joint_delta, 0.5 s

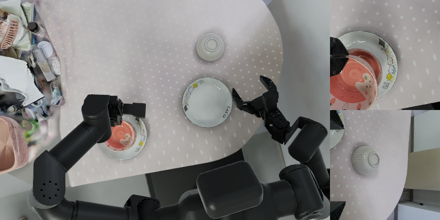R joints 25 -25 -19 -158 -62 70 -26, 375 -210 191, 79 21 -58, 22 -97 -5, 108. L joints 43 125 26 -124 33 30 -58, 329 290 153, -21 -1 -98, -95 25 20, 4. Camera 280 118 1540, 4 -1 -100, -21 -98 0

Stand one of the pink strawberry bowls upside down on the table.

R459449492570435452632500 L338288399441358344498496
